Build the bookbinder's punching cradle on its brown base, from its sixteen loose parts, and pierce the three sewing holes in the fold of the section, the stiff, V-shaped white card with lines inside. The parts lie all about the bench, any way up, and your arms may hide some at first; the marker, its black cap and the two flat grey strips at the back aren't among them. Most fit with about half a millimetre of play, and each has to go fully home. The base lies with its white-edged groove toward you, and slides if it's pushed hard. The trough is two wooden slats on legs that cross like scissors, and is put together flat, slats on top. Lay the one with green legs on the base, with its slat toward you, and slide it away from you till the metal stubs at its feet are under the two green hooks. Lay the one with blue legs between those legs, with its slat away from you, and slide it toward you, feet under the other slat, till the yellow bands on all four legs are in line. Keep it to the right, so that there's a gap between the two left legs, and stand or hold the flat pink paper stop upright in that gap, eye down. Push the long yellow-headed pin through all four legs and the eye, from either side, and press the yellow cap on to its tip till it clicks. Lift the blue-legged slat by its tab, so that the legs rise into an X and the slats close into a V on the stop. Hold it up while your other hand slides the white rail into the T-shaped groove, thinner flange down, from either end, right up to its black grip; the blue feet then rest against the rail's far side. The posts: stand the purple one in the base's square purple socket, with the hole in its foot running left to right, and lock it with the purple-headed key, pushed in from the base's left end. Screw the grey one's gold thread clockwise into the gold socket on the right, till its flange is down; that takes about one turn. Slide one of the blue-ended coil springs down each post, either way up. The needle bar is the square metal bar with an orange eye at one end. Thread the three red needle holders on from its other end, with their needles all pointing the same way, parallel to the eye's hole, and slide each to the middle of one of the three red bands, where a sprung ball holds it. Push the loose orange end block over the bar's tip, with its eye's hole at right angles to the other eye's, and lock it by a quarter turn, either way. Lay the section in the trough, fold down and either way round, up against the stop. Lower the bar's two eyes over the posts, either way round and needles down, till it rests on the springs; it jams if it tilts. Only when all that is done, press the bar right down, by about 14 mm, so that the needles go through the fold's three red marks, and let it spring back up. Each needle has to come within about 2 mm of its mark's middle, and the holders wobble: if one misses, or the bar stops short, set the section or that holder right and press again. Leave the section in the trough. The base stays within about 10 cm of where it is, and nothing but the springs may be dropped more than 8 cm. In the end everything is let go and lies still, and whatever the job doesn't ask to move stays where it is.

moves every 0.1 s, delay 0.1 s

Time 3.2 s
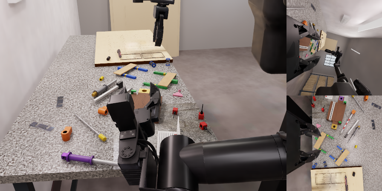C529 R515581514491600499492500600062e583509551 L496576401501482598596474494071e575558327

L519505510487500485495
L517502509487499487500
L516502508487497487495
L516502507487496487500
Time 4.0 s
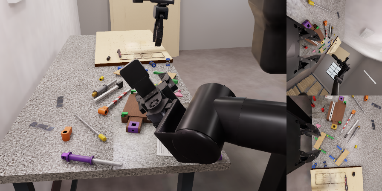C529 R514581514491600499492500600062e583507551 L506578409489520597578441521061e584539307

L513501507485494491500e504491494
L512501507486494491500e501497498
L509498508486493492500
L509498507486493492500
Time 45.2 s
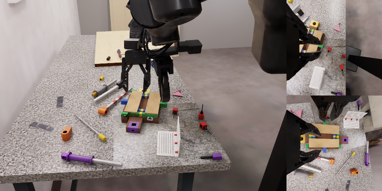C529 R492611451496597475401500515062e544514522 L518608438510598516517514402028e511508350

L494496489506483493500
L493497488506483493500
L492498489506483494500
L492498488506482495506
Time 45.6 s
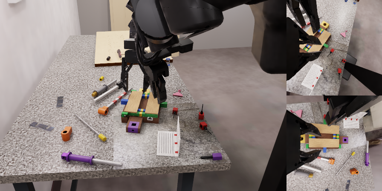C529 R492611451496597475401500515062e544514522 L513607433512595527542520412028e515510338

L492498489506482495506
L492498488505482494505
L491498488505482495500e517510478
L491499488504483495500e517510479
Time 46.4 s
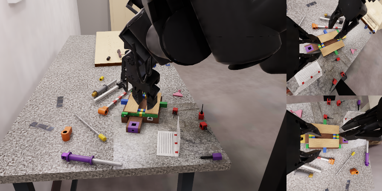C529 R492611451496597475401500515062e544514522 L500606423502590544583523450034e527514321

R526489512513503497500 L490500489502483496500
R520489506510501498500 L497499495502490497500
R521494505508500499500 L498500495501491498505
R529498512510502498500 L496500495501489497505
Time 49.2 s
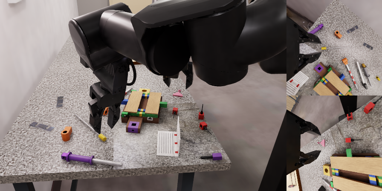C529 R537613472511593535404500529068e531500499 L468612396482597518577502564038e525524329

L502502505500497498500
L503500506
L504500506
L503500506
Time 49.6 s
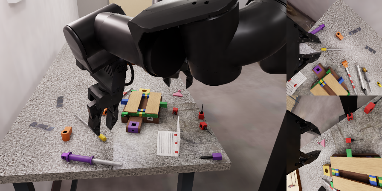C529 R537614472511593535404500529068e531500499 L467613396484597516574502567038e524525331

L503500505
L503499505
L504499506
L504500505
L503500505
L503499505e498496501
L503499506
L502498504
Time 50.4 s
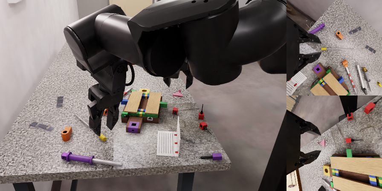C529 R537614472511593535404500529068e531500499 L468613396484597516574501567038e524525331

L502498504
L502499505
L502499505
L503499505
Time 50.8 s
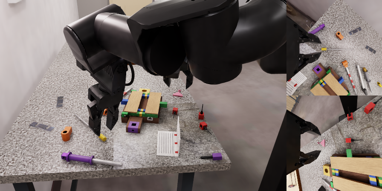C529 R537614472511593535404500529068e531500499 L468613396484597516574501567038e524524331

L503499505
L503499505
L503499505
L503499506
L502500504
L501500503
L501500503
L501500503
L501499502
L501499502
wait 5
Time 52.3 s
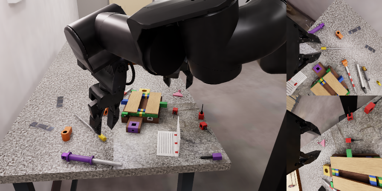C529 R537614472511593535404500529068e531500499 L468613397484597517574501567038e523524331

hold
R501509503500500500486
R502516505500500500486
R506517506501501499489
R505514506
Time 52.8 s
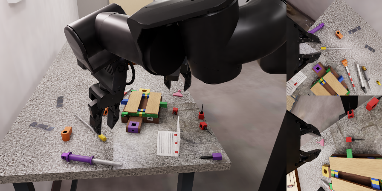C529 R537617473510593535404500529057e531502499 L468613397484597517574501567038e523524331

R503512504
R503508502
R502507503
R502507503
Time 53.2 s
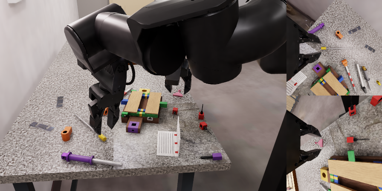C529 R537621474511593536404500529055e531506500 L468613397484597517574501567038e523524331

R503508504
R503508503
R502507503
R502504502
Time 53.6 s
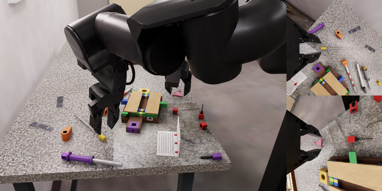C529 R538624475511593536404500529055e532507500 L468613397484597517574501567038e523524331

R502502501
R501501501500500499460
R501501501500500499460
R501501501500501500460
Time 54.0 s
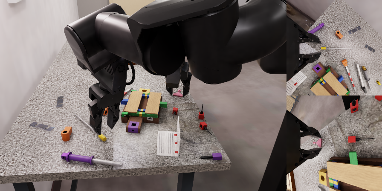C529 R538624476511593536404500528043e532508500 L468613397484597517574501567038e523524331

R501501500500501500461
R501501500500501500461
R501501500500500500461
hold
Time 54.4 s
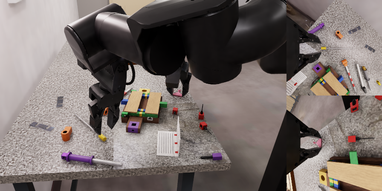C529 R538624476511593536404500529041e532507500 L468613397484597517574501567038e523524331

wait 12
R501489500
R500477499
R496482499
R494493500
R498498501
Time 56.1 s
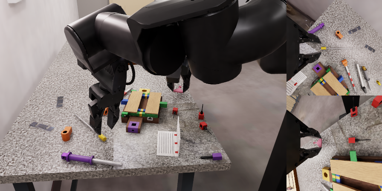C529 R538619475511593536404500529041e532504501 L468613397484597517574501567038e523524331

R499498501
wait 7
L498509502500500500488
L497516504500500500488
L499519503499500499491
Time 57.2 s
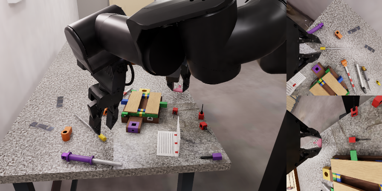C529 R538619475511593536404500529041e532504501 L467614398483597517574501567034e523525332

L501517502
L500513502
L500509500
L500508500
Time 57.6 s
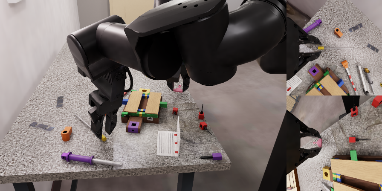C529 R538619475511593536404500529041e532504501 L467620399484597516575501567028e523527335

L500508500
L501509500
L500509500
L500509500
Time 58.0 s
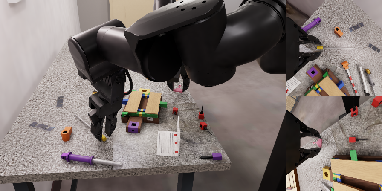C529 R538619475511593536404500529041e532504501 L466622399484597516575501567028e522527336

L500506499
L501504498
L500502499500499500472
L501502499500499500472
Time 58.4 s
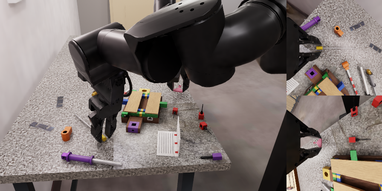C529 R538619475511593536404500529041e532504501 L466623400484597516575501567023e522528336

L501502499500500500481
L500501498500500500486
L500501498500500500486
L500501498500500500486
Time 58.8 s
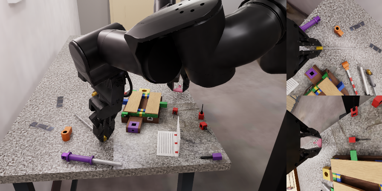C529 R538619475511593536404500529041e532504501 L466624400484597517574501567014e523528336

hold
hold
L501501499
L501501499
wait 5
R494482493496500501490 L500490499
R488464485492500502490 L500478500
R483466483489499504490 L499466498
